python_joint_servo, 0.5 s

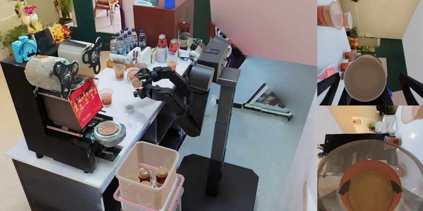R joints -18 -8 25 -115 -92 -45 27, 429 96 210, 59 81 -1, -2 0 -100, 64. L joints 5 9 3 137 77 51 -37, 403 129 218, 92 -40 1, 0 1 100, 97. Camera -297 1525 1118, 31 -76 -56, -93 -38 0
right.servo_j([-0.321, -0.131, 0.429, -2.003, -1.606, -0.791, 0.471])
right.gripper.move(0.064)
left.servo_j([0.092, 0.150, 0.061, 2.394, 1.339, 0.891, -0.645])
left.gripper.move(0.097)

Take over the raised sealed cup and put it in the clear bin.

right.servo_j([-0.319, -0.127, 0.432, -2.007, -1.605, -0.779, 0.471])
right.gripper.move(0.023)
left.servo_j([0.092, 0.145, 0.061, 2.393, 1.343, 0.891, -0.645])
left.gripper.move(0.098)
